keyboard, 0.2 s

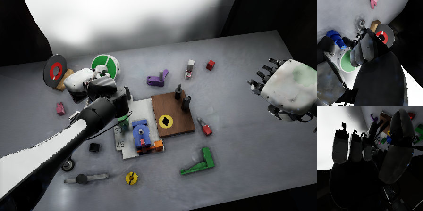R 266 453 233, -32 95 5, 66 26 -70, 34, tips 43 104 69, 46 44 74, 27 74 4, 40 74 -9, 51 73 -27. L -208 620 319, 30 86 41, -80 -2 61, 17, tips 36 -94 68, 35 -50 69, 12 -75 5, 24 -77 -10, 38 -77 -26. Camera 640, 0 90 43, 100 0 0

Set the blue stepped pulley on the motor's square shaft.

R> z6 L> d2 r19 s2 e1 x17
